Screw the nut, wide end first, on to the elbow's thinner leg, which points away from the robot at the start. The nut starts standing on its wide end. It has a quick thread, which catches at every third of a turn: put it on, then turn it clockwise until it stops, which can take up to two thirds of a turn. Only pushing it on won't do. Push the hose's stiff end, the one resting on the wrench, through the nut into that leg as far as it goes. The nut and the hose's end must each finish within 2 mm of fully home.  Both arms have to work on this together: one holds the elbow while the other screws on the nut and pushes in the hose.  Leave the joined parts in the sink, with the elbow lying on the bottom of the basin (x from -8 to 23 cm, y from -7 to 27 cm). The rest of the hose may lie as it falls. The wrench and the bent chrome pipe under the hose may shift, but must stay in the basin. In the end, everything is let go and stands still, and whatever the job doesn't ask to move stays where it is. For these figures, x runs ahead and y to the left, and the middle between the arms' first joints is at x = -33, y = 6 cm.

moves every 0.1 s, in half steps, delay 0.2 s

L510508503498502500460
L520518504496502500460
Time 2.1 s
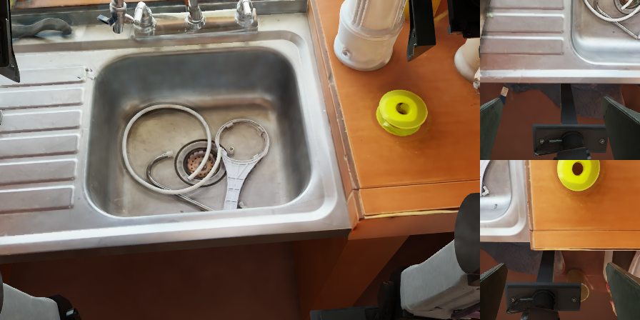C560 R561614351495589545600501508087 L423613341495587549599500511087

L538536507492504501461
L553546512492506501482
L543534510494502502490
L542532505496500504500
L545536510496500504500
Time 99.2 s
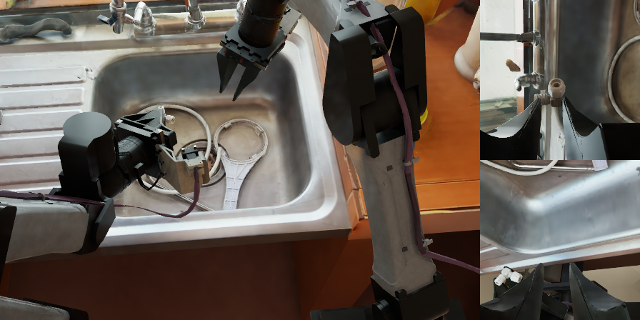C560 R494664375479598496587517453022 L467664364558532575503591459018

R522598530523480468500 L489492511511520519490
R522594530518484471500 L487500509509510517490
R520594526518486471500 L483506509505502514490
R516594527518488473500 L481508511503496512490
R516592527518490473500 L481510513503492510490
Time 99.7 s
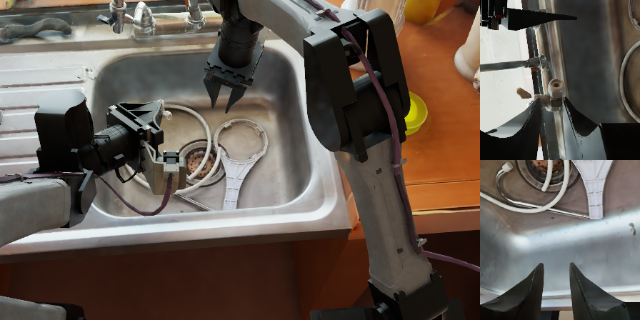C560 R490680377488599507594514469022 L468662364569534564490592462018

R516594527518490473500 L479510512501490510490
R518594528520490476500 L477512512501488510490
R518588528518490475500 L477512512499488510490
R526564524514494477500 L481512511499490508490
R526554528516496479500 L485508509500492506490
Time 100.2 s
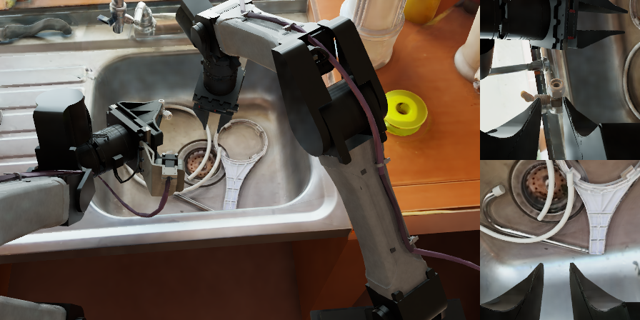C560 R485697377493599514597509479022 L467662365569534564488592464018

R525548532518496481500 L492506505500494502490
R523546532516496481500 L496500504
R526546526512498481500
R526542526511498483500
R526530530513500485500
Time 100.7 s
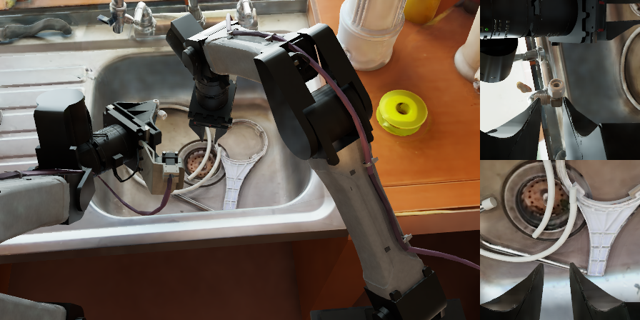C560 R484704377496599517599506484022 L465664366565537566486592463018

R528526530513500485500
R528528530513500485500
R528532528513500485500
R528534526511500483500
R530528527511502485500
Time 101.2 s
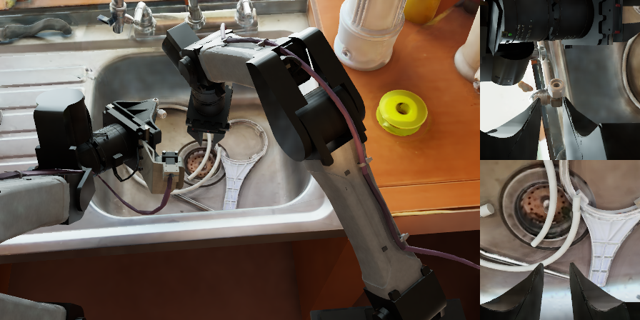C560 R483709378497598519599505487022 L465663366565536567487592463018

R528520528511502485500
R529512532511504487500
R530512530511504487500
R528512530511504487500
R528510530511504489500
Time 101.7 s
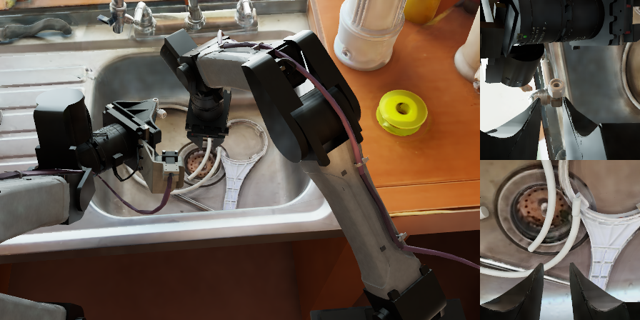C560 R483711377499598519599504488022 L465663366565536567487592463018

R526508528509504491500
R520502526509502493500
R511498519506502495500
R507496517
R503494512
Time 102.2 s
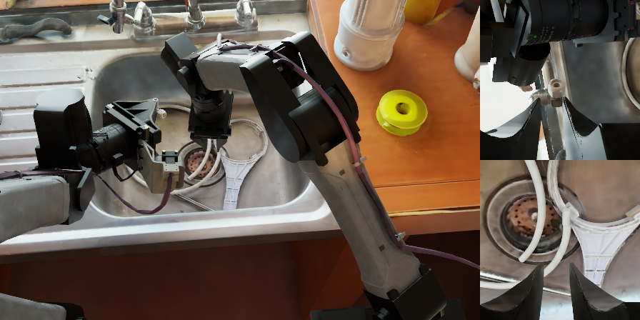C560 R485713379504597523599498488022 L465663366565536567487592463018

R501494510
R500496506
R498496504
hold
hold
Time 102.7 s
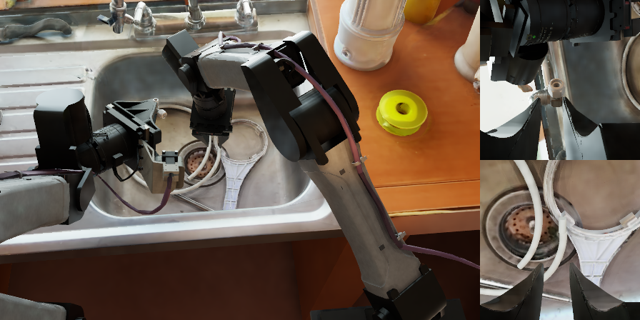C560 R486712381505597524599498487022 L466663366565536567487592463018

hold
R506514500
R514528505
R516542503
R519548493
R515542485494498498500
R512538481492498497500
R512536481492498497500
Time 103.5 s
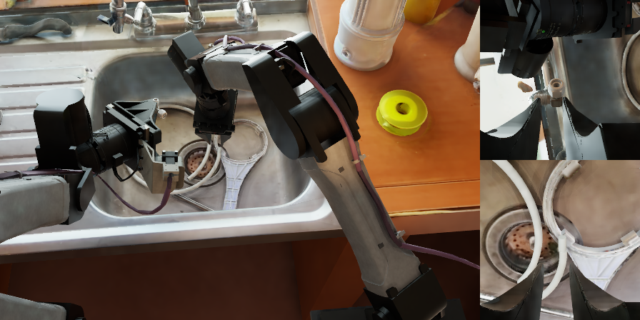C560 R487716384504596527599500486022 L466663366565536567487592463018

R509536483494498500500
R507530485
R507528483
R510532479492500499500
R510536477492500497500
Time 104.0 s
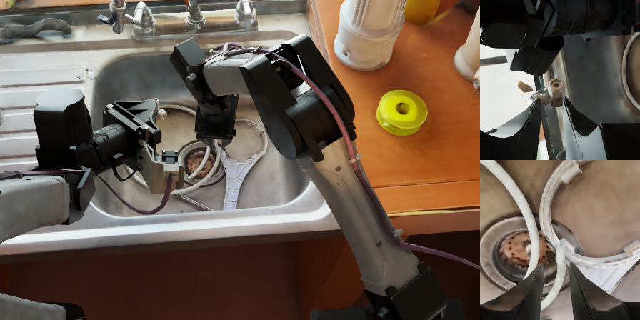C560 R487720384503596527599500487022 L466663366565536567487592463018

R510532477492500499500
R508522481494500500500
R508516481
R508516481494500500500
R508516481494500500500
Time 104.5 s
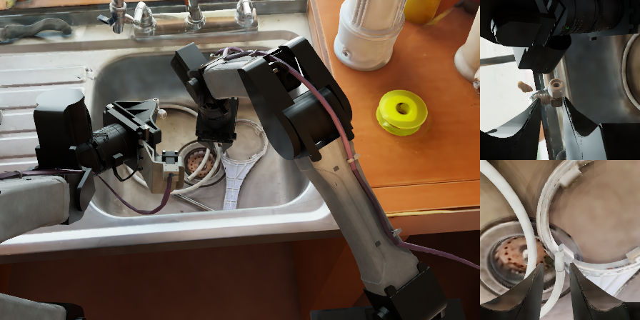C560 R487723384504596526599500487022 L466663366565536567487592463018

R508516481494500500500
R505512484
R503506490
R500504496
hold
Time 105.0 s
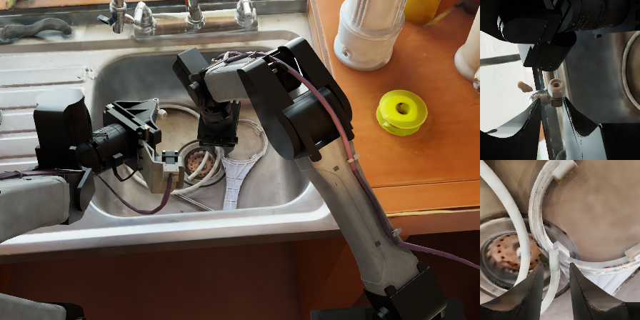C560 R488725382504597524599499487022 L466663366565536567487592463018

hold
hold
R500500500500500500478
R500500500500500500478
R500500500500500500492
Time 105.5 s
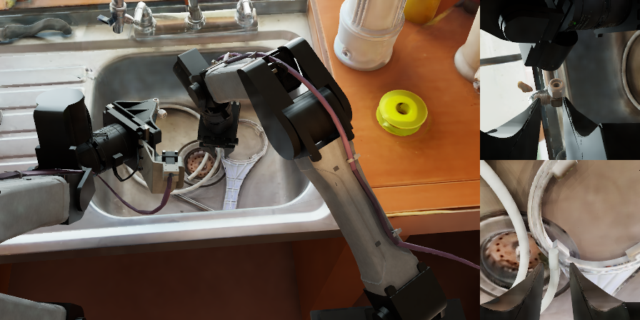C560 R488725381504597524599499487015 L466663366565536567487592463018

R500500500500500500494
R500500500500500500494
R500500500500500500494
R500496500
R500494502
R498484504
R496474506
R493458511
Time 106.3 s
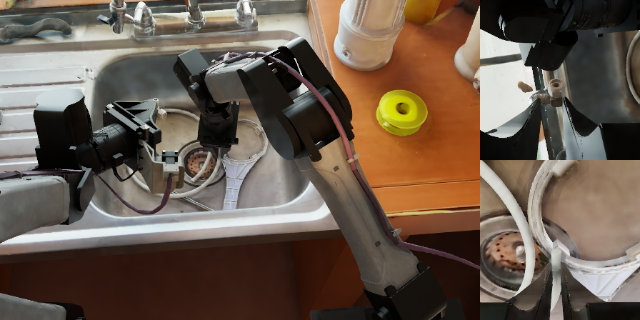C560 R488725381504597524599499487007 L466663366565536567487592463018

R486442521
R479422530505496506494
R475404532509492511494
R476390526508482521494
R474372520510472529494
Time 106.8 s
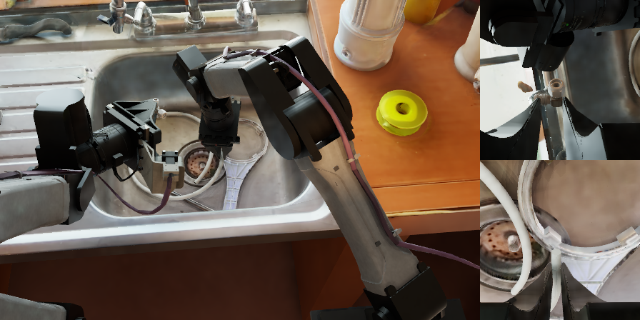C560 R490722379507598518599495488007 L466663366565536567487592463018

R479364508507464535494 L506506504500504500490
R482370499505458537494 L511510509502506498490
R485382487503454536494 L522520522506514496490
R483386483501452538494 L534526531508520495490
R484386481503450538494 L545536542511526493490
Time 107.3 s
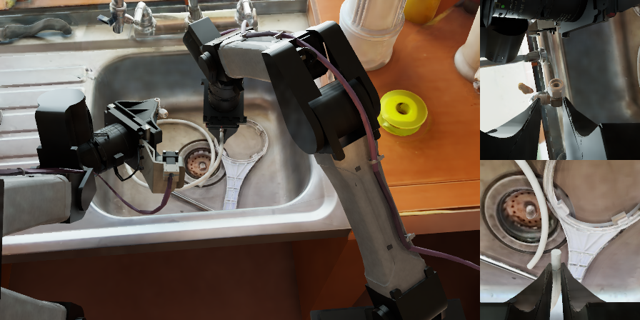C560 R490705379488598517599511505007 L466664368567533566487593466018

R484382481503450538494 L556530553517532491490
R483404485504462530494 L547514540513526493490
R483410487506466529494 L547514534511526493490
R485416483504468526494 L547504536515526493490
R487412483504470526494 L545512542515526493490
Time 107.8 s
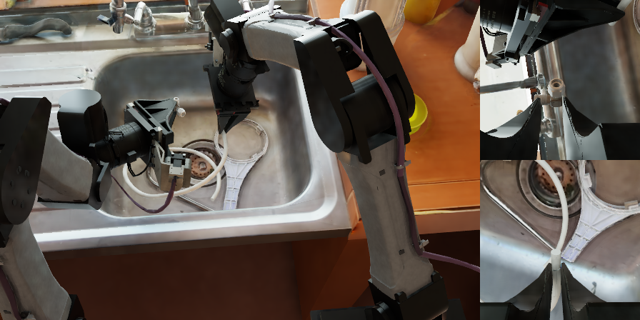C560 R490693376468594509592529527007 L473673375577526558488595473018

R485422493508476523494 L534508525510518495490
R484428497508480521494 L530504523508516497490
R484432499509484519494 L528502520508516497490
R486434501509486517494 L526502526510514497490
R486432505511490517494 L524504520508512497490
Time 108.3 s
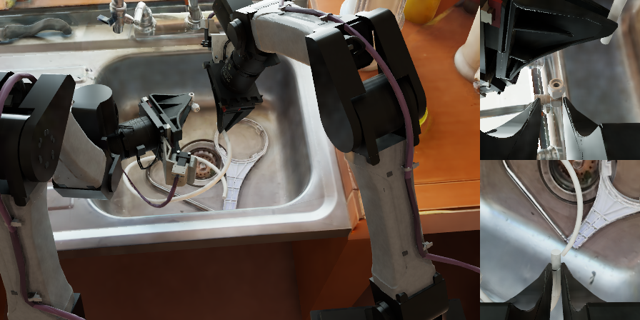C560 R490689373460592501585537536007 L479676380584521550488597479018

R485430507511490515494 L525504518508512497490
R485432507511492515494 L521500516506510498490
R485436509511494513494 L519502516506510498490
R485438513513496513494 L519500518506508498490
R485438513513496511494 L519504518506510498490
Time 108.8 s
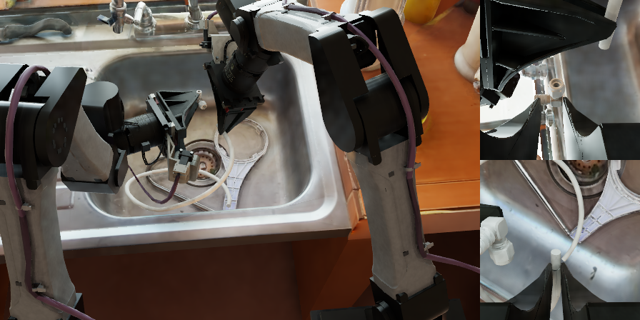C560 R490688372457590499583540539007 L481678382587518546489598483018

R487438513513496511494 L517502515506508498490
R487438513513496511494 L513496511506506498490
R487446511511498511494 L509496509
R489464509507498507494 L509496509
R494486505 L509496509
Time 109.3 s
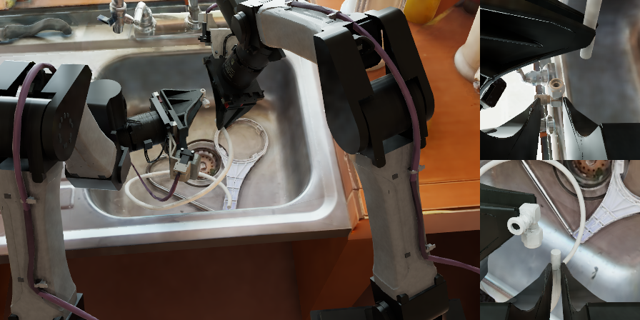C560 R489682373454589502581541542007 L483679383588516544490598485018

L507496511
R500506498 L507496507
R500506498 L504498504
R500506500
R500506498
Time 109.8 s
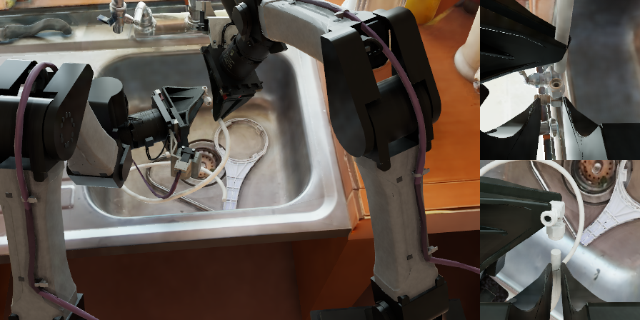C560 R488679373452588503580542543007 L484678384589515543490599486018

R500506500
R500506500
R500506500
R500506498
R502506498
R502506498
R502506498
R502506498
R500506498
R502506498
R502506498
R500506498
R500506498
R502506498
R502504498
R500504500496500498494
R500504502494500496494
R497498512491500493494
R494490520491500493494
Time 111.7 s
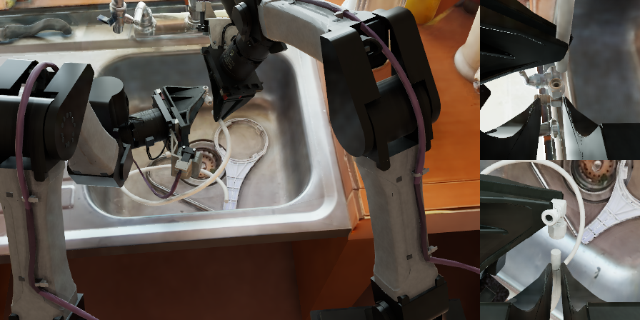C560 R488680373453588502580542542007 L484678385589515543490599487018

R492490523494500496494
R494492520496500496494
R497494514
R499496512
R499496508
